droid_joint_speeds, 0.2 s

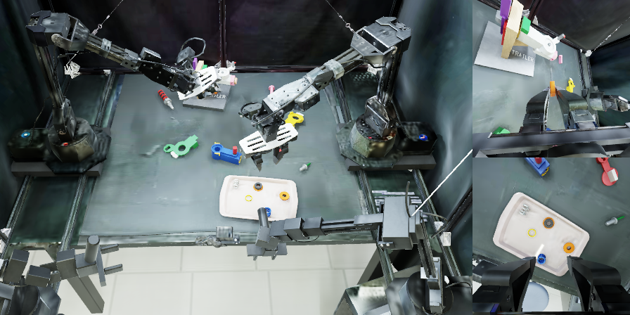R joints 27 8 8 -5 75 96, -168 -119 158, 7 1 -100, 40 -92 2, 41. L joints 5 5 30 71 31 -148, 142 27 149, 54 -56 -63, -7 -78 62, 9. Camera -883 -16 1017, 65 -2 -76, -2 -100 0

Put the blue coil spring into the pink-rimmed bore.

[0.18, 0.20, 0.05, 0.12, -0.32, 0.41, 0.31, 0.00, 0.00, 0.00, 0.00, 0.00, 0.00, 1.00]
